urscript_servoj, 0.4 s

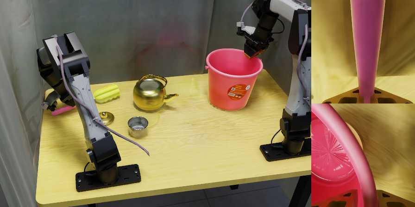R joints -2 103 97 -77 -10 -27, 360 -296 168, 14 18 -97, 43 -89 -10, 14. L joints 23 123 89 -59 25 -84, 385 397 24, 12 -41 -91, 95 30 -1, 1. Camera -731 306 852, 78 -16 -61, -20 -98 0
servoj([-0.0389, 1.7942, 1.6900, -1.3383, -0.1734, -0.4700]) # right
rq_move(218) # right
servoj([0.3999, 2.1438, 1.5492, -1.0347, 0.4410, -1.4678]) # left
rq_move(251) # left

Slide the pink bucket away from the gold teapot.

servoj([-0.0389, 1.7931, 1.6900, -1.3389, -0.1841, -0.4700]) # right
rq_move(148) # right
rq_move(253) # left
